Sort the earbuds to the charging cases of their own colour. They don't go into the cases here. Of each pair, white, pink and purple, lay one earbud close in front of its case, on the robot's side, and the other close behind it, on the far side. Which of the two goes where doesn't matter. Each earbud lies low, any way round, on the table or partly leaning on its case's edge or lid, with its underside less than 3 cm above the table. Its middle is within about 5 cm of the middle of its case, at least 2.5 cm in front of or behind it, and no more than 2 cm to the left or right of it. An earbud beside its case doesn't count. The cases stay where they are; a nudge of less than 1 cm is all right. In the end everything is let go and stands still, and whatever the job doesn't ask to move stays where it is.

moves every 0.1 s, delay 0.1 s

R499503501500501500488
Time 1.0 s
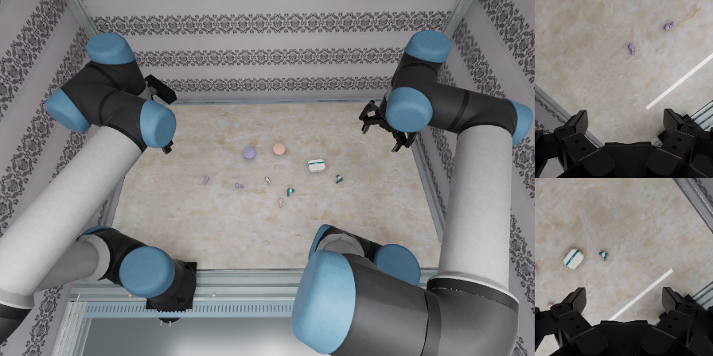C561 R575664374499600500575500433085 L421663373498600498576500435085

R497507502500502500488
R494521505500505500478
R491534507500508500489
R488551510499510500479
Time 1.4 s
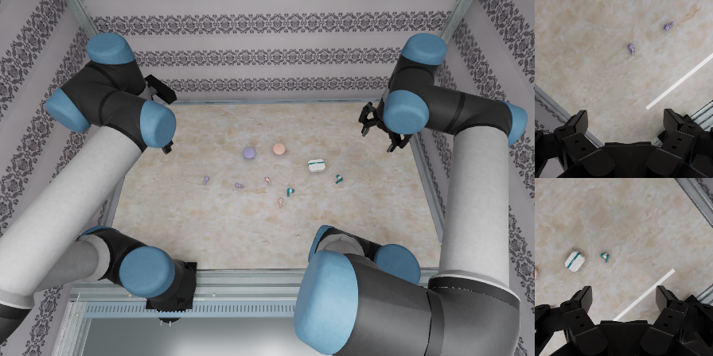C561 R574667376500600500572500431067 L421663373498600498576500435085

R486560511499511500488
R485570511499512500478
R485573510499512500488
R485576510499512501490
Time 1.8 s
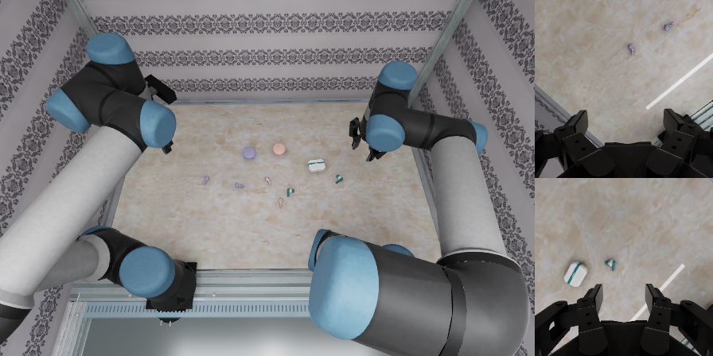C561 R569688380500600501561500421044 L421663373498600498576500435085

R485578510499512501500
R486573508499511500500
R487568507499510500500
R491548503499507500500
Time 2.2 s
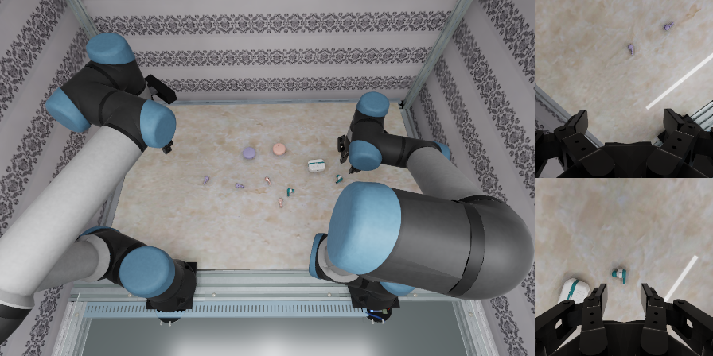C561 R564714385500600501549501413039 L421663373498600498576500435085

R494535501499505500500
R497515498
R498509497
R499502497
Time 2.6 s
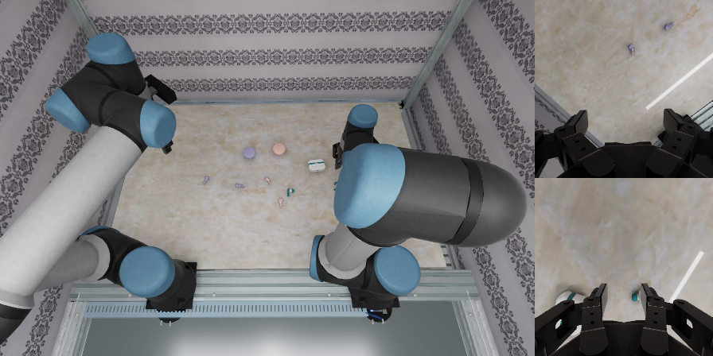C561 R563725386500600501544500410039 L421663373498600498576500435085

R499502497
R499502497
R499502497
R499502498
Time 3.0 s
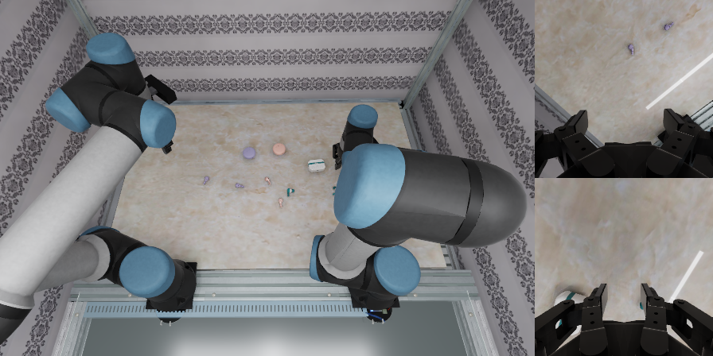C561 R563725386500600500544500410039 L421663373498600498576500435085

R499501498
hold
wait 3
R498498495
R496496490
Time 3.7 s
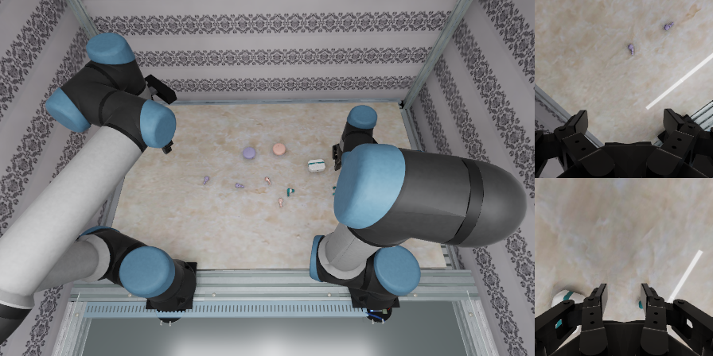C561 R562725385500600500544500410039 L421663373498600498576500435085

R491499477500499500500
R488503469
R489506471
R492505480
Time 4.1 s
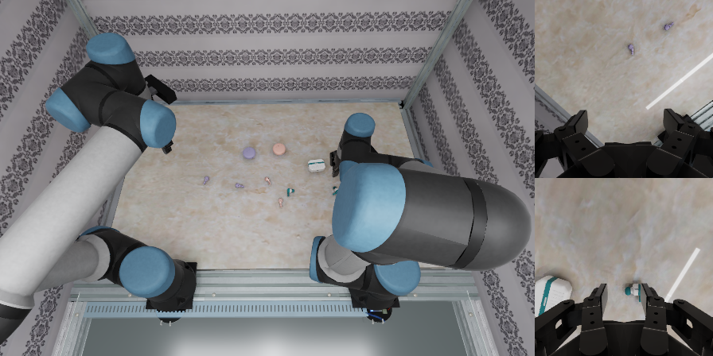C561 R559726375500600499545499411039 L421663373498600498576500435085

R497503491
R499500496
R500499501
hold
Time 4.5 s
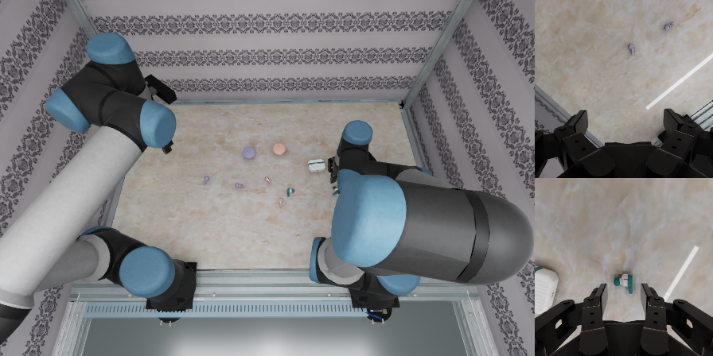C561 R558727373500600499545499411039 L421663373498600498576500435085

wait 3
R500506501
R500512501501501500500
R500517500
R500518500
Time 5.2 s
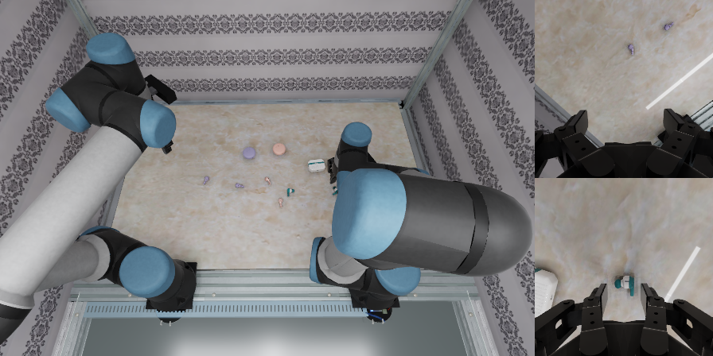C561 R558729374500600500545500411039 L421663373498600498576500435085

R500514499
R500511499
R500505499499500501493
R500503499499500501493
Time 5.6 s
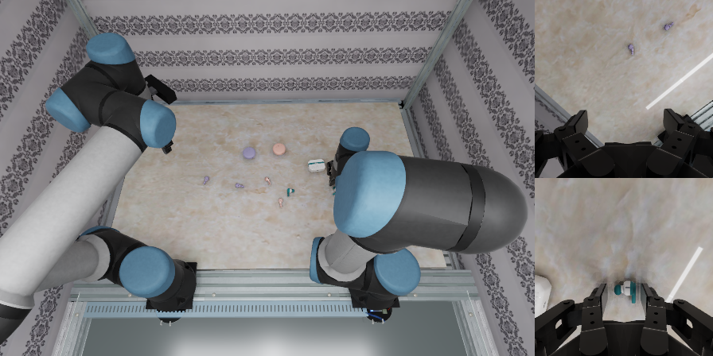C561 R558734374500600501545501410038 L421663373498600498576500435085

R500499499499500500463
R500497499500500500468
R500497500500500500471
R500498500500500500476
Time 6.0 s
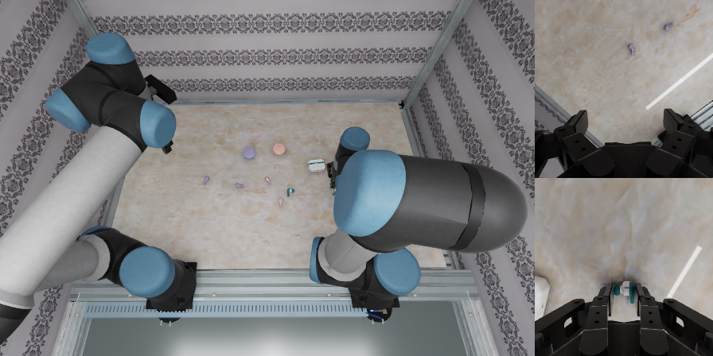C561 R558733373500600500545500411024 L421663373498600498576500435085

R499500500500500500476
R499500500500500500476
hold
hold
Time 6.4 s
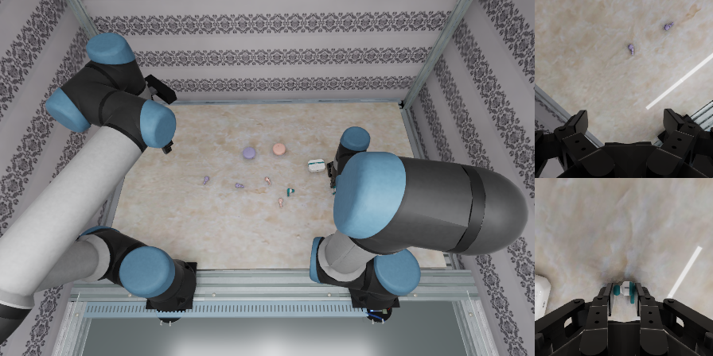C561 R558733373500600500545500411024 L421663373498600498576500435085

hold
R500491500
R500482500
R499477501500498500490
R498479503500496500490
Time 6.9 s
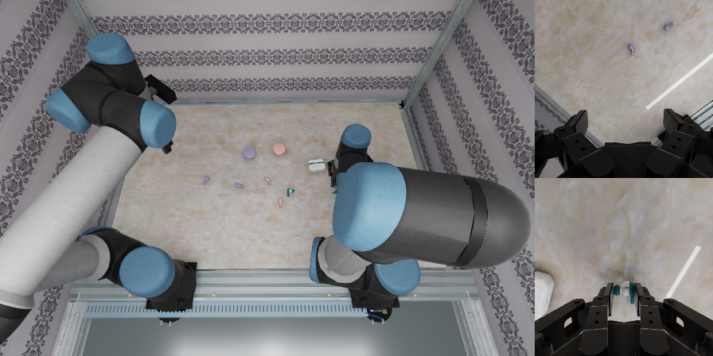C561 R558730373500600500545500411024 L421663373498600498576500435085

R494484507500486500490
R490488511500477500490
R483494517500462500490
R479498521500454500490
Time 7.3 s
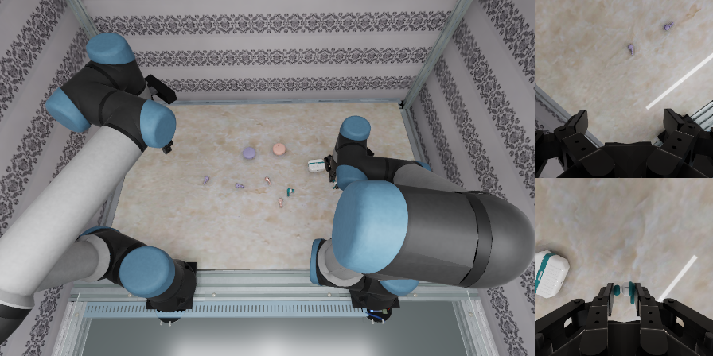C561 R555724376500600500562500421024 L421663373498600498576500435085

R477500523500448500490
R477500524500448500490
R479502522500453500490
R481504520500457500490
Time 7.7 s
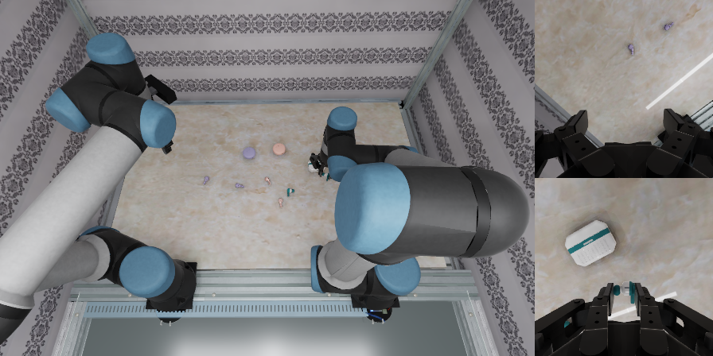C561 R547724384500600499596500472024 L421663373498600498576500435085

R487510513500470500490
R491513509500479500490
R496516504500492500490
R498517502500496500490
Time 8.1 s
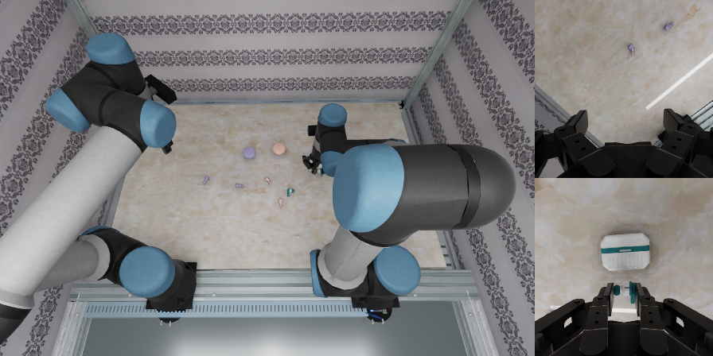C561 R543727388500600500600500508024 L421663373498600498576500435085

R499516500
R500515499
R500510500
R500508500
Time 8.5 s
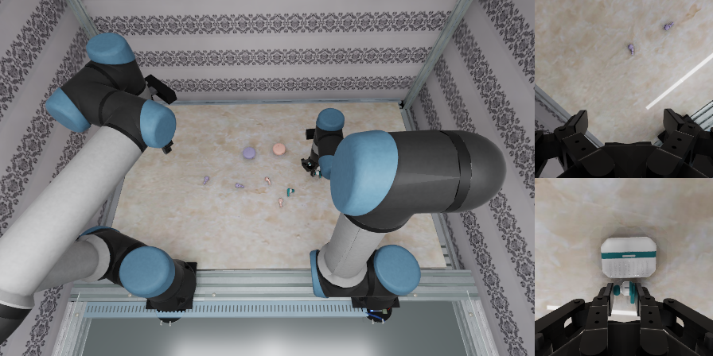C561 R542732389500600500600500509024 L421663373498600498576500435085

R500504500500500500514
R500502500500500500507
R500501499500500500507
hold
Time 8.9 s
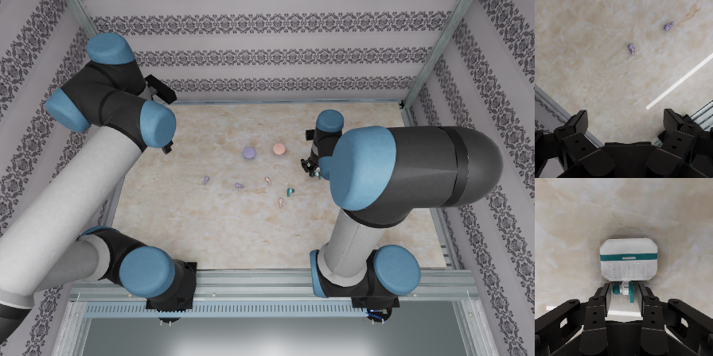C561 R542733389500600500600500509031 L421663373498600498576500435085

hold
hold
hold
R500492500
R500483500
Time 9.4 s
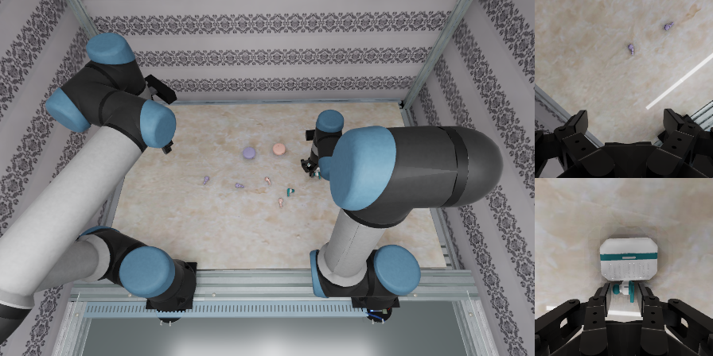C561 R542733389500600500600500509031 L421663373498600498576500435085

R498476499
R496477498
R485481492
R476484487500499500500
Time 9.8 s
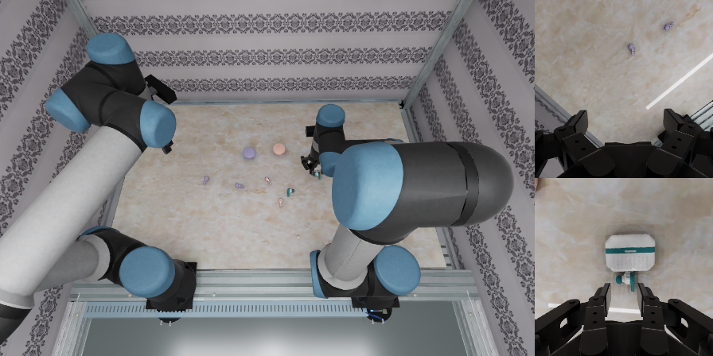C561 R541726388500600499600500509031 L421663373498600498576500435085

R462491478500498500505
R456497473500497500505
R454504472501497500507
R458507474
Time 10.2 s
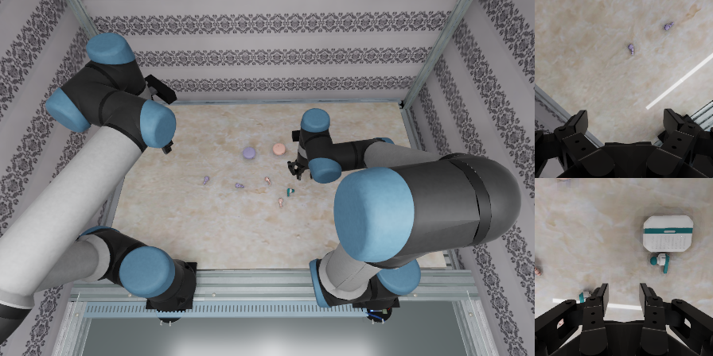C561 R526724379500600499599500512036 L421663373498600498576500435085

R470507482501498500500
R480507487
R492504495
R497502497
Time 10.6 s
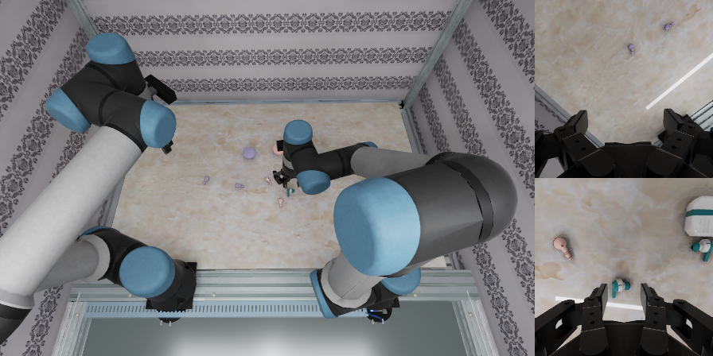C561 R517727373500600500599500514038 L421663373498600498576500435085

hold
hold
R500506500500498500500
R500512500500496500500
R500517500500496500500
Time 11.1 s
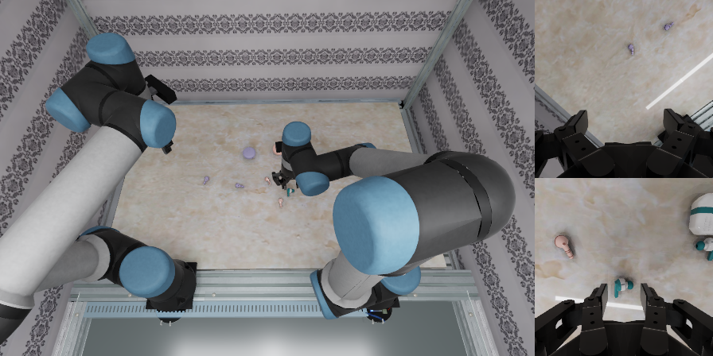C561 R517728373500600500599500515038 L421663373498600498576500435085

R500517500
R500514499
R500510499
R500505499499500500494
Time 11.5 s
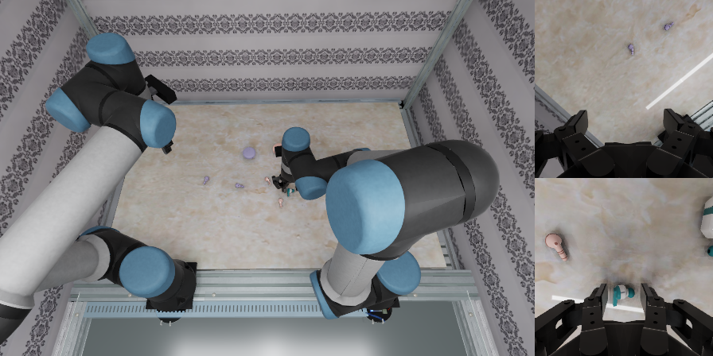C561 R517733373500600500598500518038 L421663373498600498576500435085

R500502500499500500494
R500498500500500500463
R500495501500500500468
R500496501500500500471
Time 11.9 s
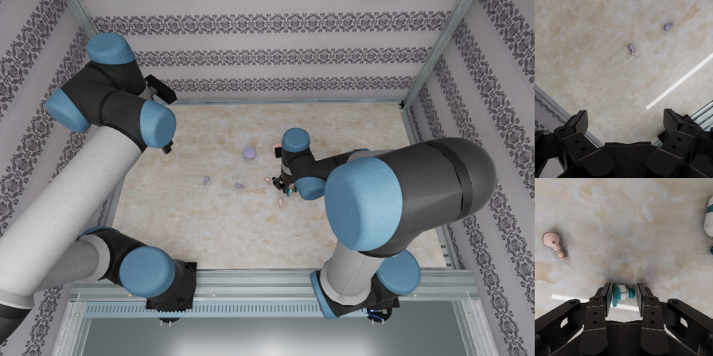C561 R517734373500600499598500518027 L421663373498600498576500435085

R500498501500500500476
R500499501501500500476
R500499501500500500476
hold
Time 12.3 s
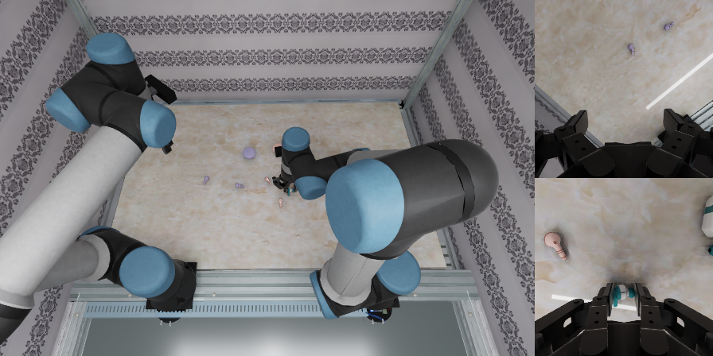C561 R517733373500600499598500518025 L421663373498600498576500435085

hold
hold
hold
R500490500
R500481500
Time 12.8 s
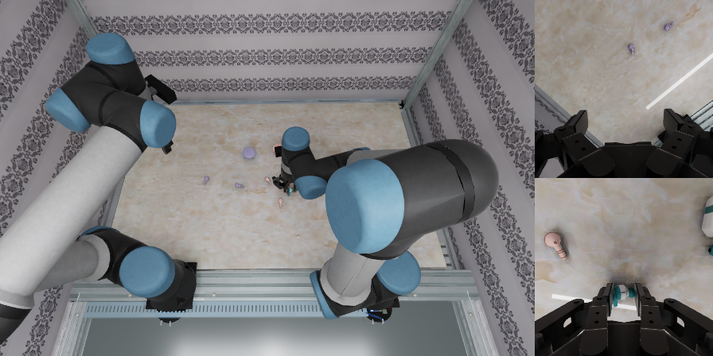C561 R517733373500600499598500518025 L421663373498600498576500435085

R502477503
R503480506501501501490
R510482517501504501490
R516482527501507500490
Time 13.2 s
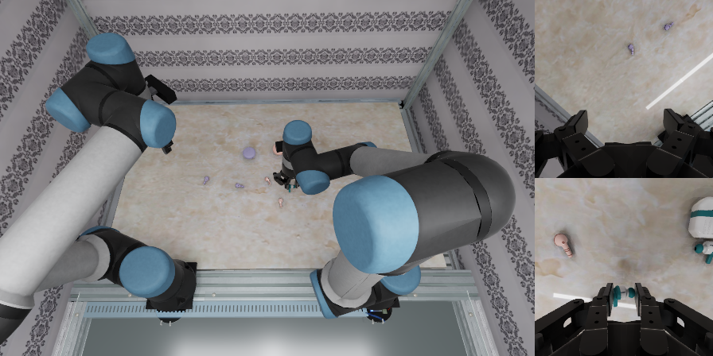C561 R518726374500600499599500517024 L421663373498600498576500435085

R527488542500510500490
R533493551500512500490
R538500557500513500490
R537502558500513500490
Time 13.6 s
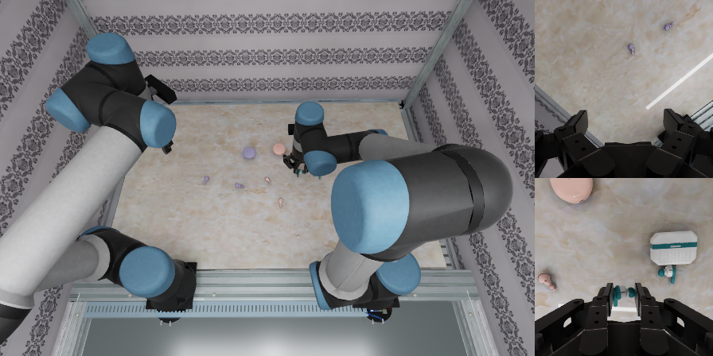C561 R529722391500600500600500503024 L421663373498600498576500435085

R535507553500512500490
R531509548500512500490
R522513533499509500490
R515515523499506500490
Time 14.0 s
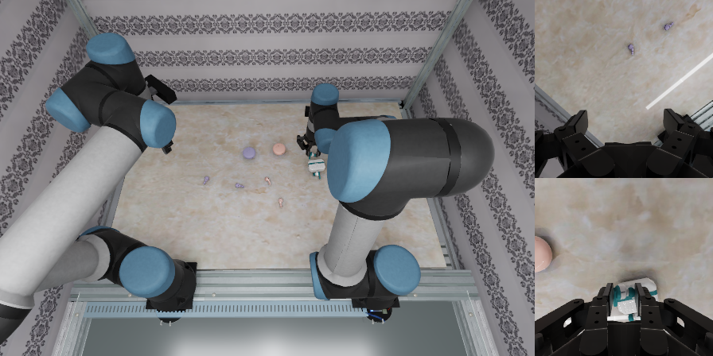C561 R540724407500600500599500490024 L421663373498600498576500435085

R507517510
R503517505
R501516501
R500515500
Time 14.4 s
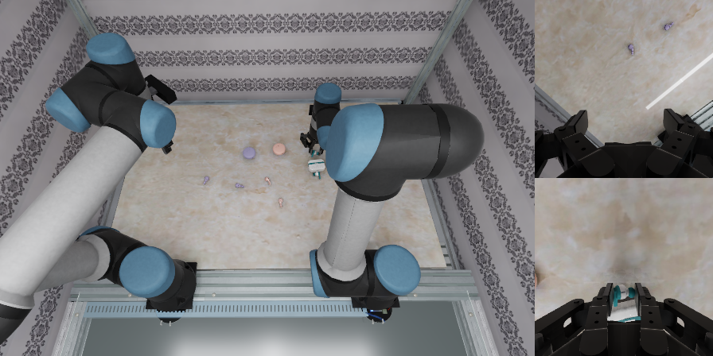C561 R542730411500600500599500487024 L421663373498600498576500435085

R501511498
R501508496
R501504496
R501503496
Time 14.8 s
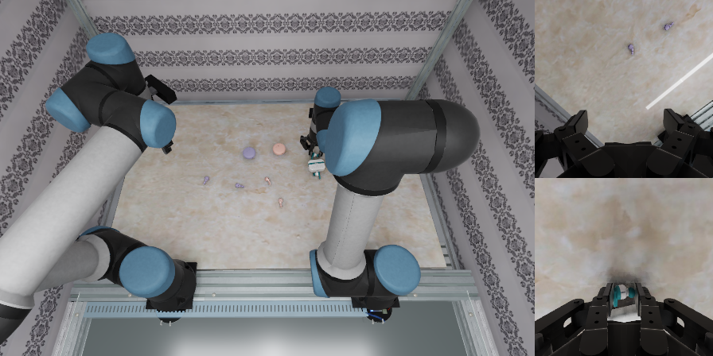C561 R542733411500600500599500486024 L421663373498600498576500435085

R501502498500500500514
R501502498500500500507
R500501499500500500507
hold
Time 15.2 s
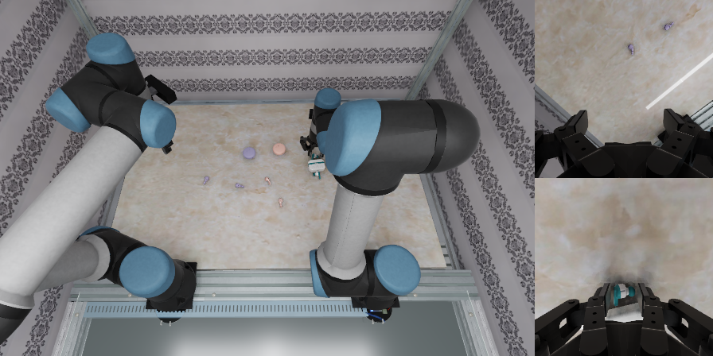C561 R542733410500600500599500486032 L421663373498600498576500435085

hold
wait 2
R500491500
R500482500
R500476501
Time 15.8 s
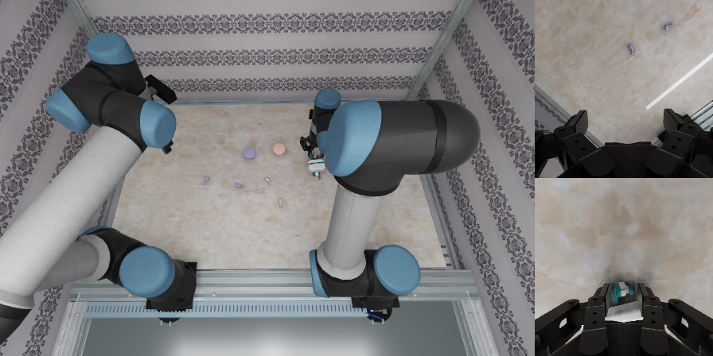C561 R542732410500600499599500486031 L421663373498600498576500435085

R500477501
R495480495
R490481488501502500500
R477487472501504500500
